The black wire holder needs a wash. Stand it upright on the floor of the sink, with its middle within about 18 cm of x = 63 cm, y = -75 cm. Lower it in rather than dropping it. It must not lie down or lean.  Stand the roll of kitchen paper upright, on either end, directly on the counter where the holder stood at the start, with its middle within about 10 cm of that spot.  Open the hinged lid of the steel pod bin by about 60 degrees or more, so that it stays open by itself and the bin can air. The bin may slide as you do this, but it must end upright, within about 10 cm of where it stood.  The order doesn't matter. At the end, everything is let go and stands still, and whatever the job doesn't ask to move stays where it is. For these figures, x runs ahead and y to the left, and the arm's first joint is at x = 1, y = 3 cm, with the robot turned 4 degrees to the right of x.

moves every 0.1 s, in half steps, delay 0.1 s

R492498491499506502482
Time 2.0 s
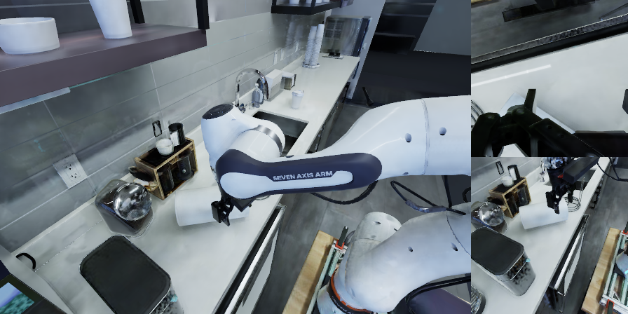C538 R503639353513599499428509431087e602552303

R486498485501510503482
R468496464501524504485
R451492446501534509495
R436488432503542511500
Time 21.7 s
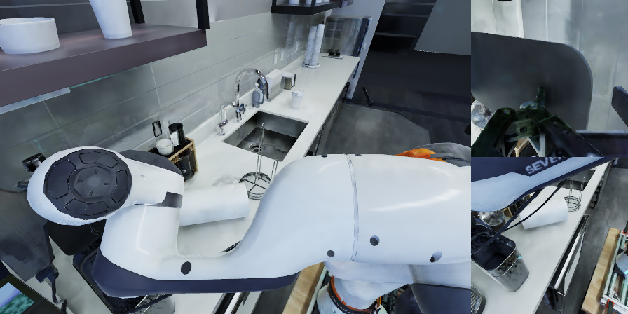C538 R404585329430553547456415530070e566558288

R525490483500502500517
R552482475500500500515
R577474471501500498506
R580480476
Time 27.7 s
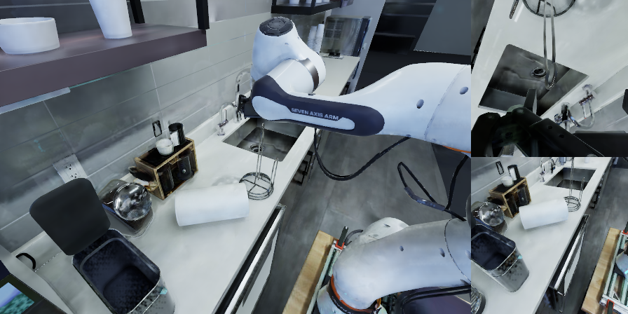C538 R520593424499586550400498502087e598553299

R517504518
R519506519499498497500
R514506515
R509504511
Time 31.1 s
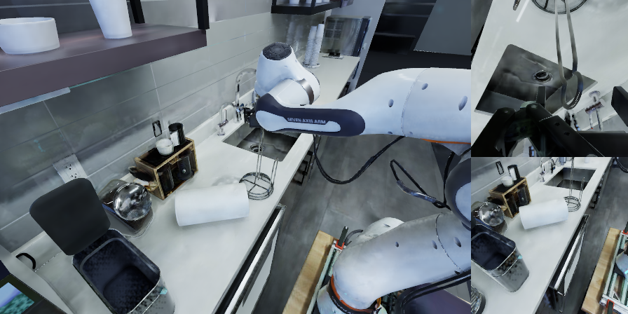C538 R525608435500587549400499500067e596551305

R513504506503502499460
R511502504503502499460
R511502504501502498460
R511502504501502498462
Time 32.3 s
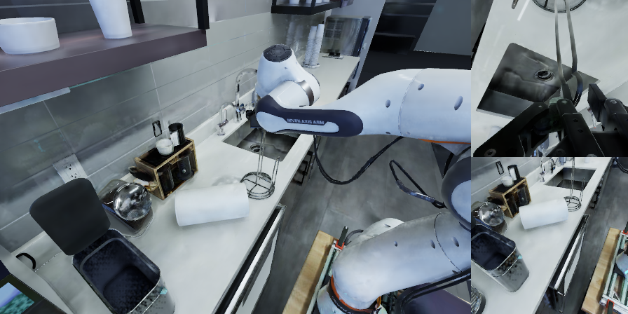C538 R526608436500587550400500501024e595551305

R503502497
R503502497
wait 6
R500488500
R500476500
R504452514
R509426530500498500490
R515422558500494500490
R514420585501492503490
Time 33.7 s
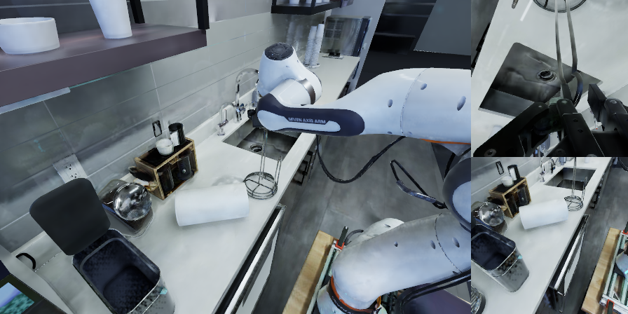C538 R529606437502587549400502500024e595551306

R509430600501492504490
R504444609500494506490
R498454615500492506490
R496456619501492509490
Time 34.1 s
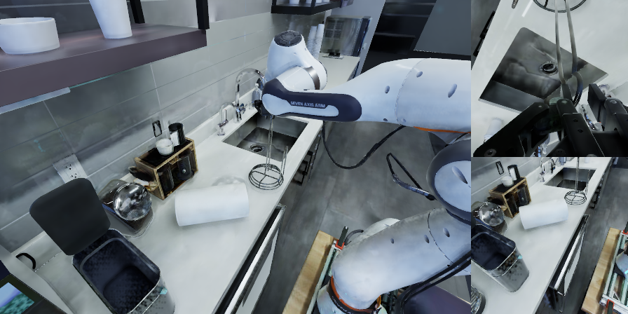C538 R535602447501587549400503496024e594550311

R488456601503492509490
R489454602504492508490
R490454606506492508490
R494452614506492508490
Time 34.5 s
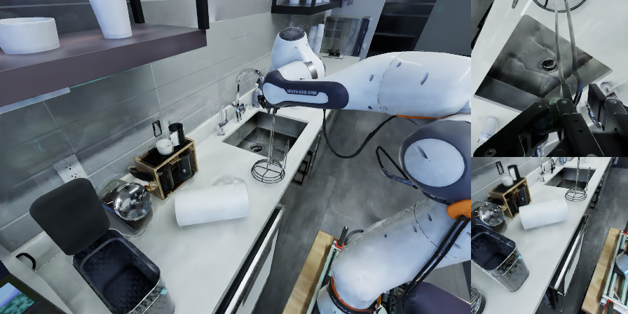C538 R538603460499588547400503492024e590549320

R490454600506494508490
R493454605506492508490
R491454609506492508490
R495454618508492509490
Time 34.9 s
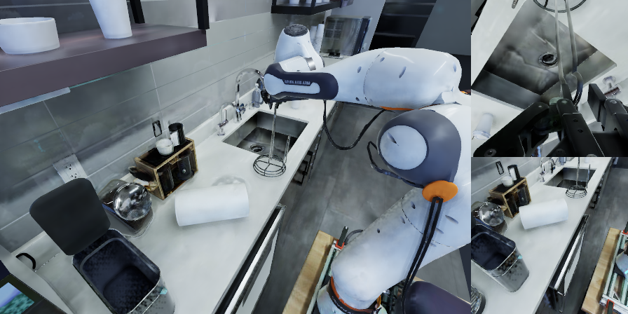C538 R541602470497588547401503489024e586550327

R491454602508494507490
R490456606509492505490
R491456611506492506490
R492454620508490507490
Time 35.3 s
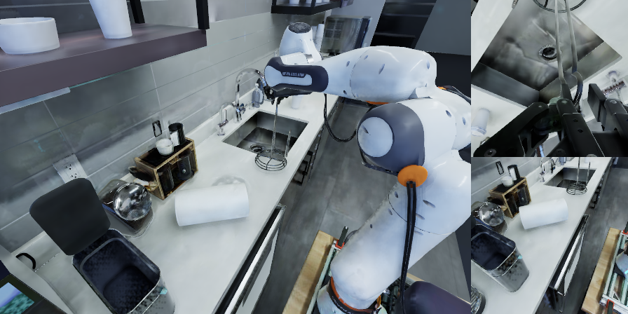C538 R545602483495588546401502485024e582552337

R491454604506492506490
R493456605507492504490
R492456607505492504490
R492456613505492504490
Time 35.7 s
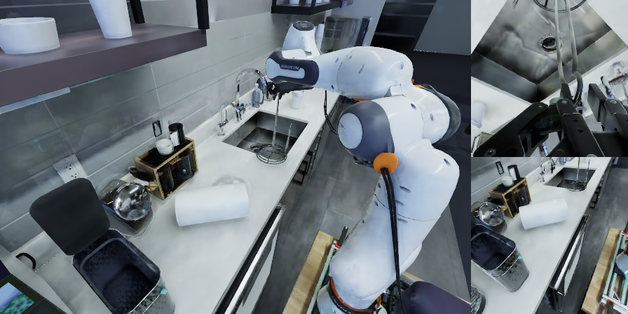C538 R548602494493588547402501482024e579554346

R489456597505492504490
R488458601505492504490
R489460604505492504490
R490458613504490506490
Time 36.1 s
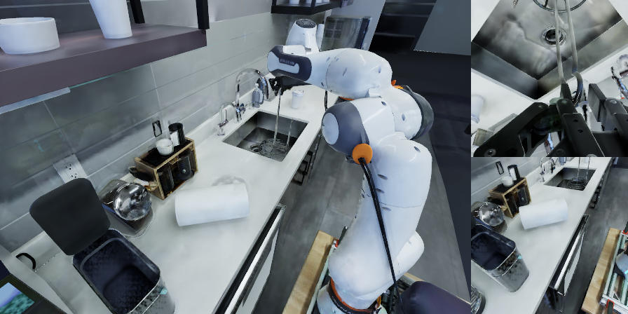C538 R552602505492588547402501479024e576560357

R485458596505492504490
R484470600507490504490
R481480603507490504490
R479486607506488506490
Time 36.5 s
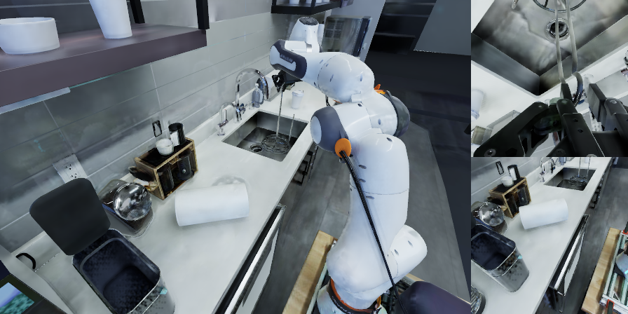C538 R557602517490588546403501477024e575568369

R480510599507488504490
R477530589507490504490
R470542577509490505490
R462550553509492505490
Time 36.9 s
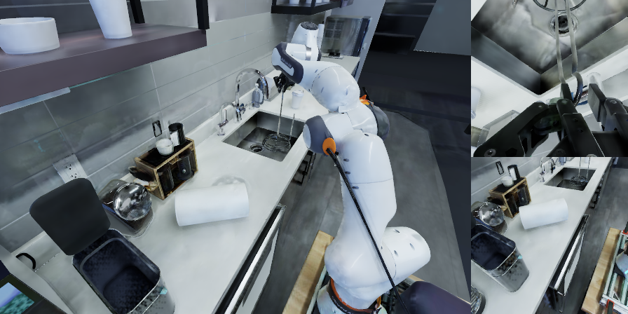C538 R560609528489589545403501474024e576580382

R458552537508492507490
R456552525510494508490
R457530515508496507490
R460534508508496507490
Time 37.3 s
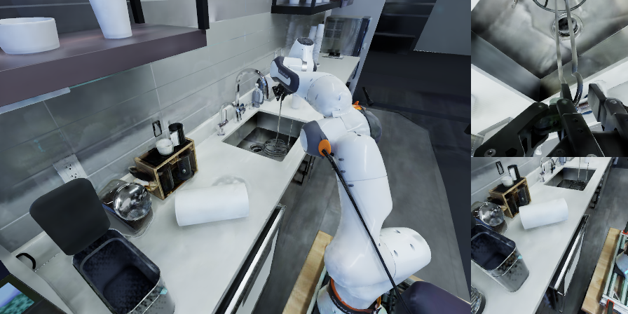C538 R561623534489589545404502472024e576586386

R459540503508496507490
R458550501508496507490
R457534496506496508490
R458528492506496508490
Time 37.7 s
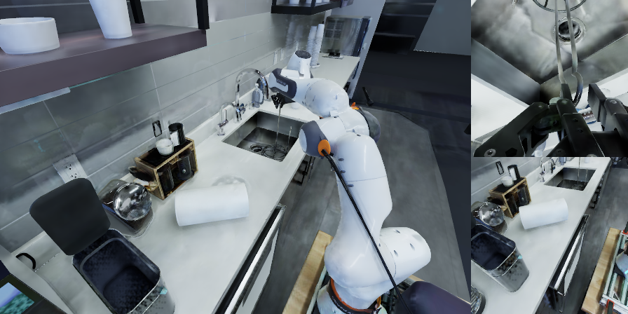C538 R560637535489588545404502472024e575586386

R460518493506498508490
R460514495508498507490
R460508495506498506490
R460500495506498506490
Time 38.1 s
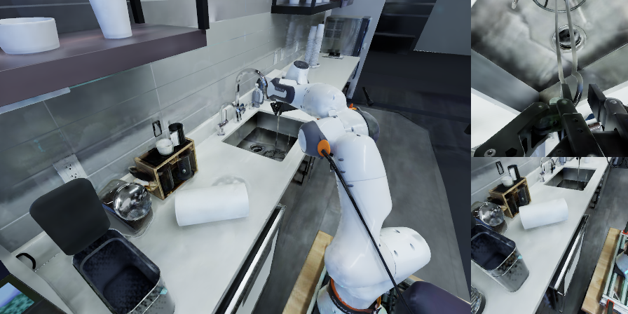C538 R560645535489589545404502472024e574586385

R461490498506498508490
R462484500508498509490
R461480502508498507490
R461480502508498507490
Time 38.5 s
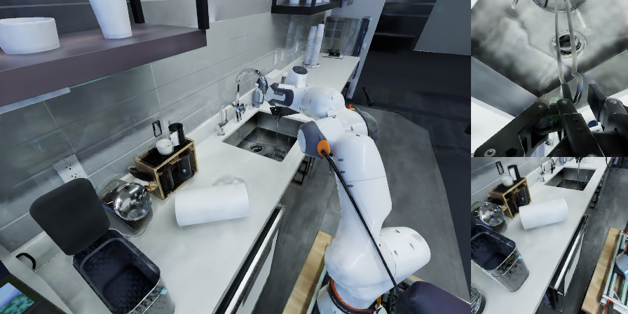C538 R560650534489589545404502472024e574586385

R461480502508496507490
R461482502508496507490
R461484502506498506490
R462484500506498508490
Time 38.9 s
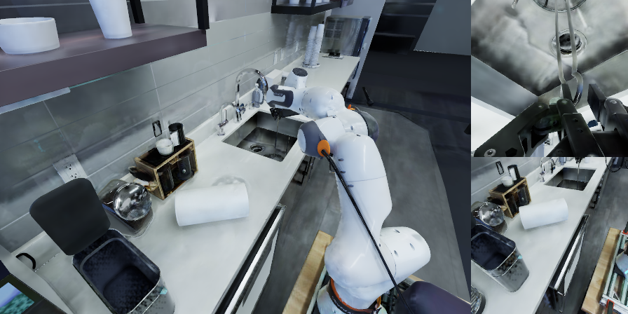C538 R560651534488588546404502471024e574585385

R462484500504498508490
R462482500504498508490
R462482500504498506490
R462482500504498506490
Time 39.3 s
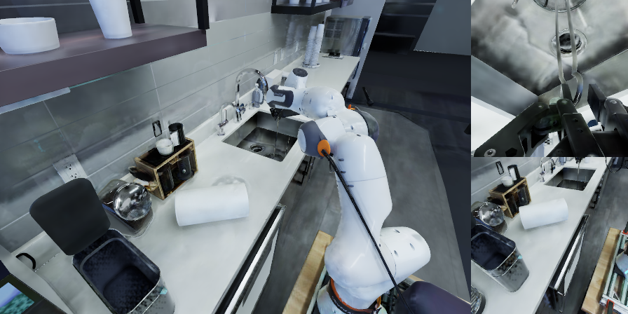C538 R560651534488588546404502471024e574585385

R466482501504498506490
R477482501
R489482501
R502484501
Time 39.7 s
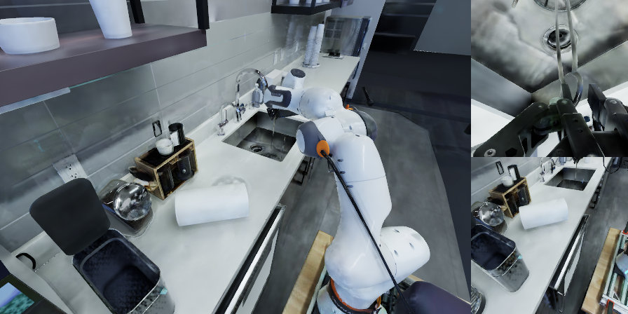C538 R555650534485587547404500470024e573585385

R508488501
R508494501
R508500503
R506502502
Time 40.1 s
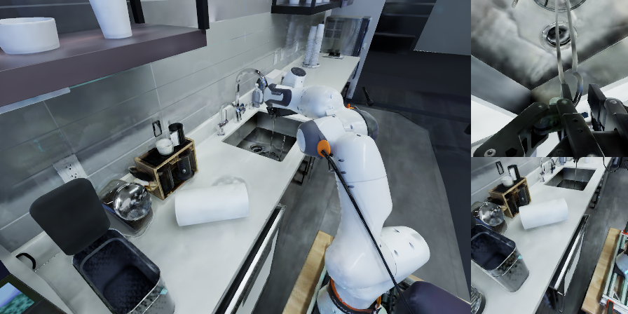C538 R555648534485587548405500470024e573584384

R503504503
R501502503
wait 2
R501506503
R501512503
R501514503
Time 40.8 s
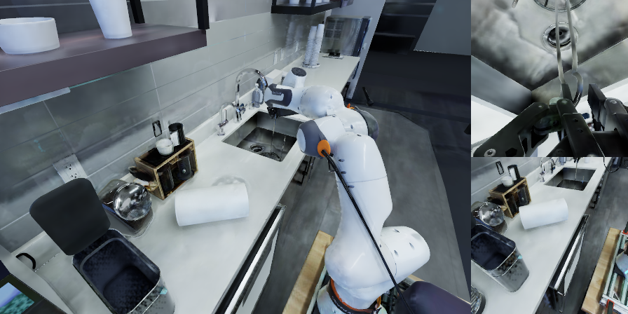C538 R555649534485587547404500470024e573584384

R499518504
R499520504
R496516505
R496518505
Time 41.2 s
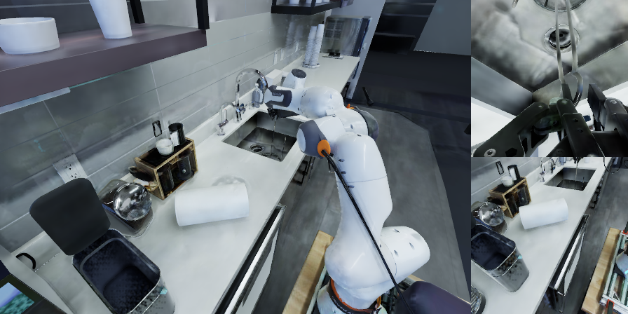C538 R556650534486587547404500471024e573584384

R494522506
R494522504
R494528504
R494534504
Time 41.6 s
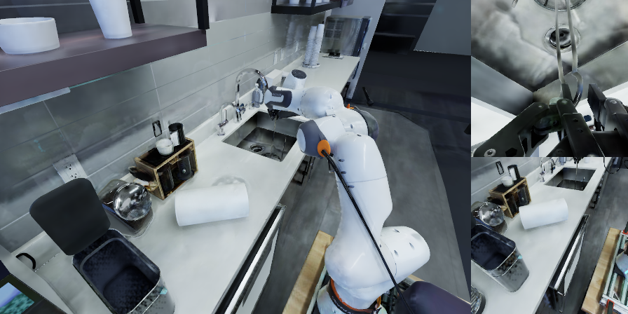C538 R556651534486587548404500471024e573584384

R492536504
R493534502
R495534503
R496534501
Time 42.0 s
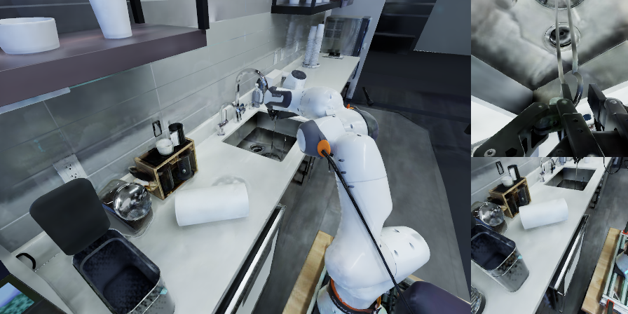C538 R556651534485586549404500471024e573584384

R496534501
R496534501
R496534501
R500500500500500500490
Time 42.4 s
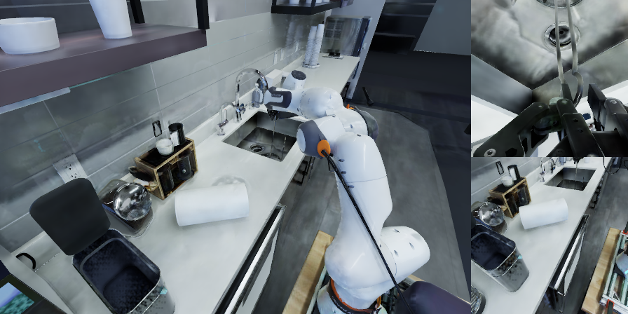C538 R556651534485586549404500470024e573584384

R500500500
hold
hold
R500500500500500500540
R500500500500500500540
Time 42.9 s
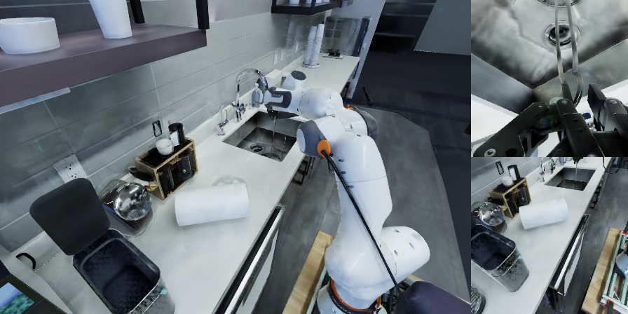C538 R555651535485586549404500470024e573584384

R500500500500500500540
R500500500500500500537
R500498500500500500527
R500498500500500500518
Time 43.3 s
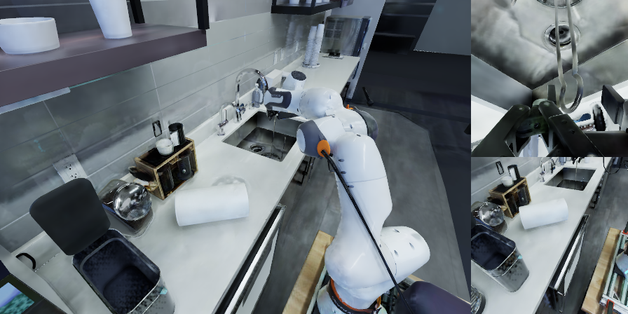C538 R556651535485586549404500470056e573584384

R500498500500500500509
hold
hold
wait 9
R503484492500500500517
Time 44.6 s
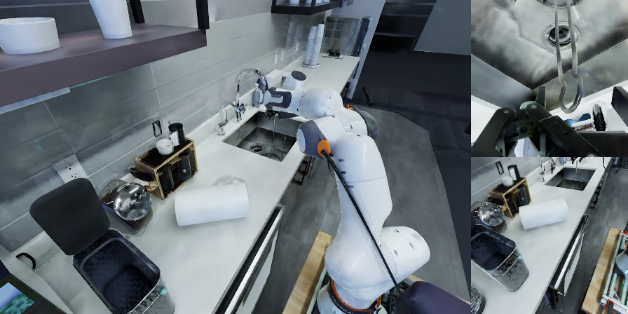C538 R555651535485586549404500470069e573584384

R505470485500500500517
R509440459499500502515
R511416434497500501505
R508422406492498506500
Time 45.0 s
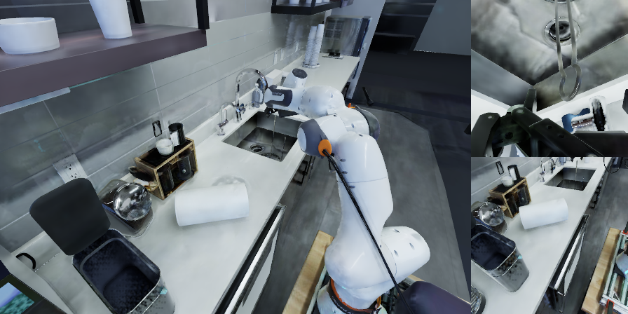C538 R556646534485585551404500471087e573582382

R500438386487496508500
R494460378482496509500
R485486373481494513500
R480504371480494516500
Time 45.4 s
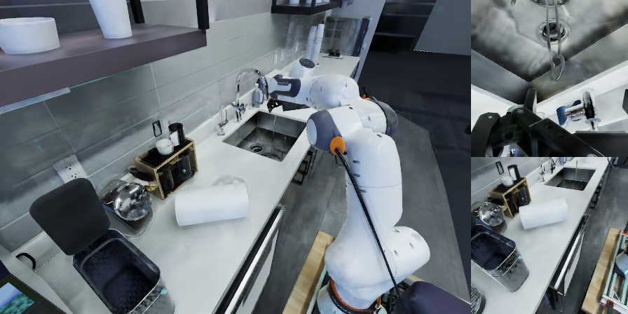C538 R556635524481585549405496470087e575572373

R474516369479494520500
R482516395482496515500
R483516398482496515500
R481516393482496517500
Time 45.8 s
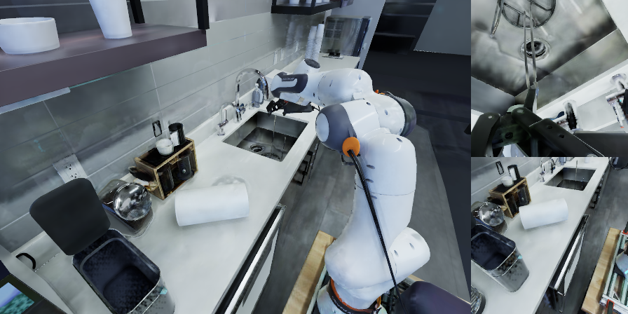C538 R552635510474587542406487469087e577564365

R477518385480496521500
R485512405484496516500
R484510402484496518500
R481510397483496520500
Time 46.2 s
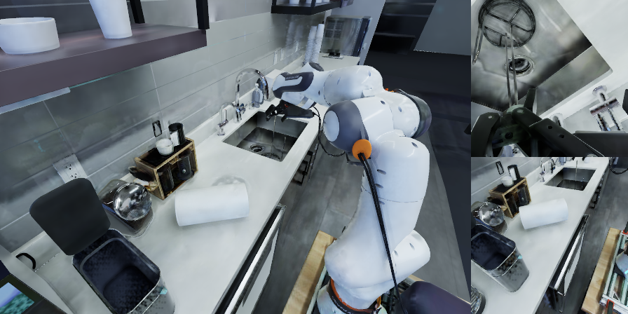C538 R549638499467587535408478469087e579560358

R478512387480496521500
R485510406484496516500
R485508405484496518500
R483508399483496520500
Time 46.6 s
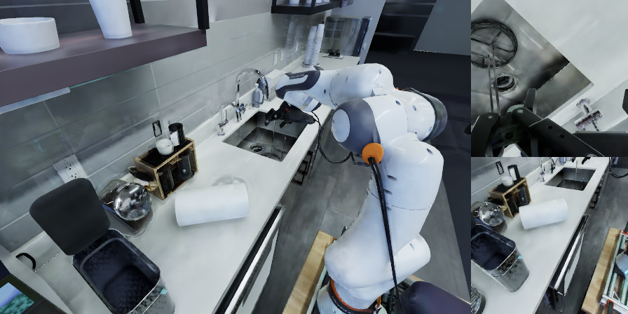C538 R545639487459587528410468469087e580557352

R480510390482496522500
R485508411486498516500
R484506408485498518500
R480506403485496520500
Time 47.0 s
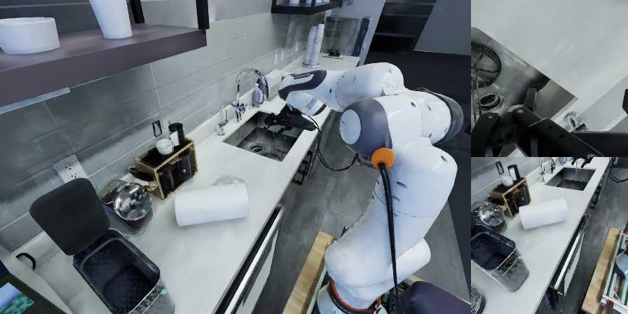C538 R542641476452585522414460470087e582554346

R479508392482496522500
R487504413486498516500
R485504411485498518500
R481502405485498520500
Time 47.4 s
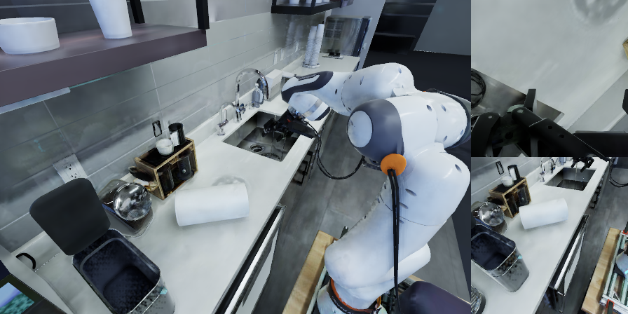C538 R538643465446583515418451471087e583552341

R476506395482498523500
R484502415485498518500
R483502412487498519500
R480500407485498520500
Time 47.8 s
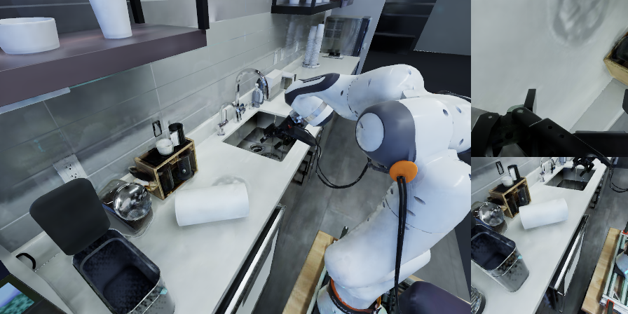C538 R535644453439579508422443473087e584551335

R475502397484498522500
R483500417487498519500
R481500416487500519500
R478498408485498520500
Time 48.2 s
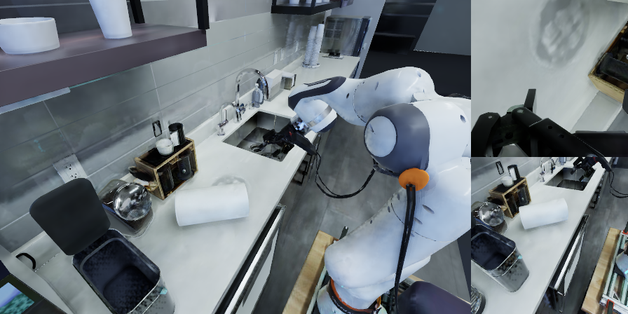C538 R532646442433574502428435476087e586550330

R473500398484498524500
R478498419487500519500
R479498417487500519500
R476496412485500520500
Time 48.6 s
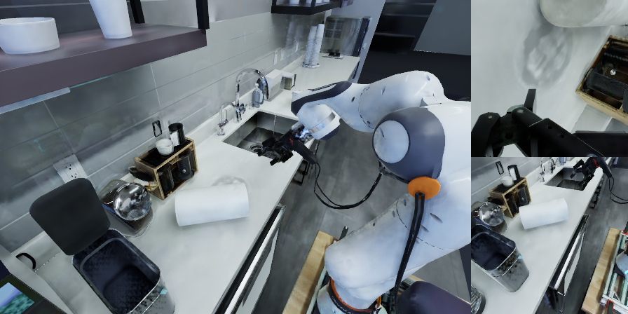C538 R529648430428569497433429479087e587550325

R472496400484498524500
R480494422487500521500
R478498421487500521500
R473502417486500523500
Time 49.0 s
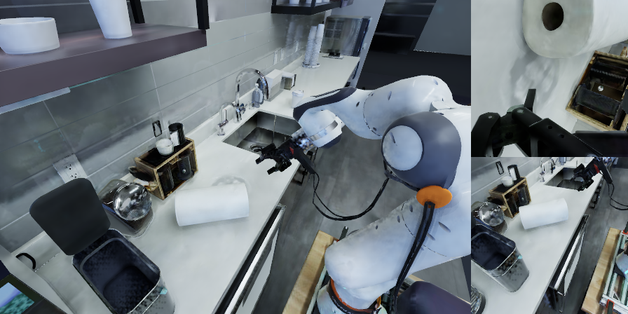C538 R525649419423563491439423483087e588549321

R467506409486500523500
R475504429487500519500
R473508442491500516500
R470510456493502515500
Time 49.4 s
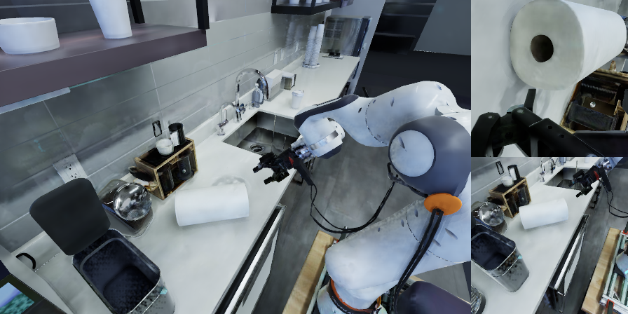C538 R521653409419557486444418487087e589549318

R468514462494502513500
R473516468494502511500
R477516475495502509500
R482512485496504507500
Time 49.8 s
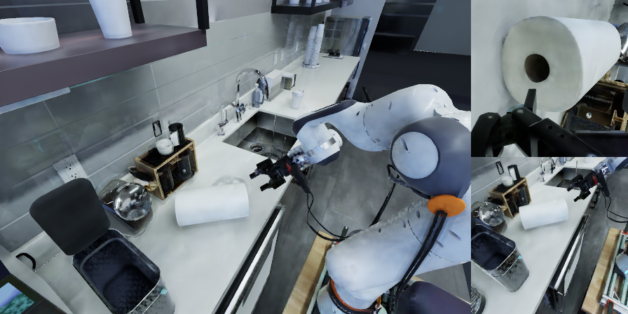C538 R517655403417553484448415489087e589549318

R484514492496504505500
R484514497497504503500
R485518499
R485518501
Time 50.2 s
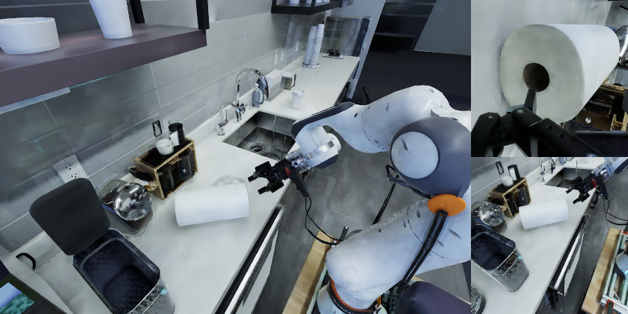C538 R515657401416551483450414489087e589549318

R483520501
R484516503
R489512503
R492508504
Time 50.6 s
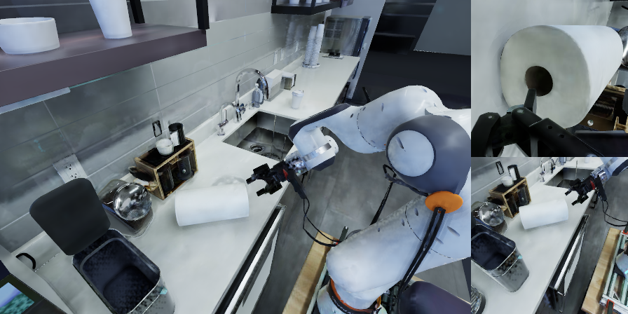C538 R514659400416551483450414490087e588549320

R494504504
R494502506
R494502506
R497502503
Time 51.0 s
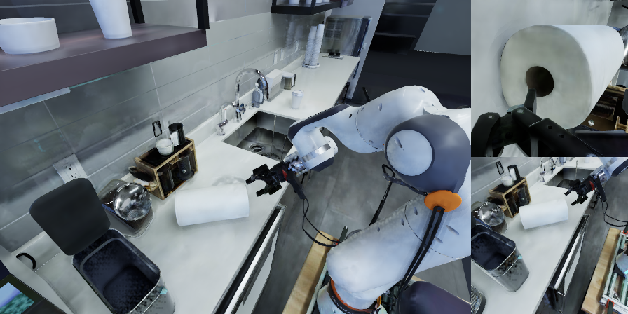C538 R513660400416551483450414490087e588549320

hold
hold
hold
hold
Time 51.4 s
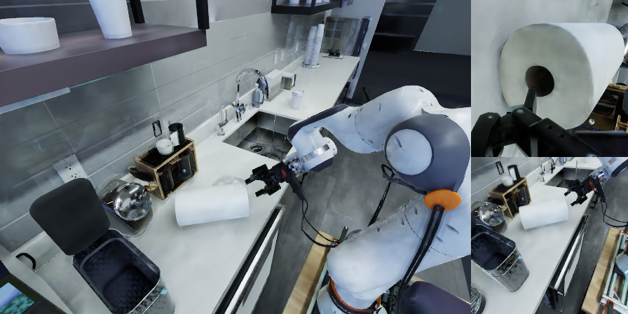C538 R513660401415551484450414491087e588549321

hold
hold
hold
R491504497
R481508494
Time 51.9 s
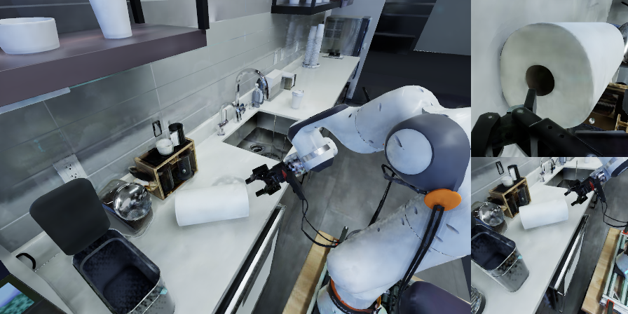C538 R513660401415551484450414491087e588549321

R470516490
R460522487
R460524489
R461522491
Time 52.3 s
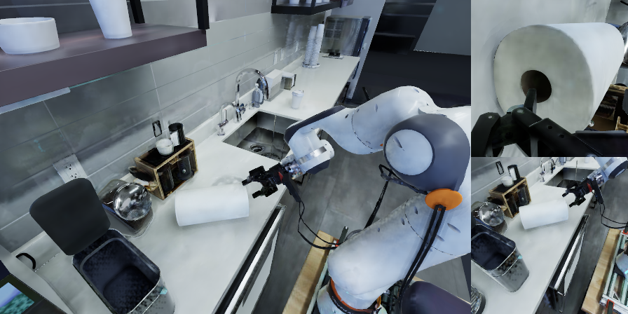C538 R509661399415550485451413492087e587549322

R464518494
R468512496
R475508500
R477506501
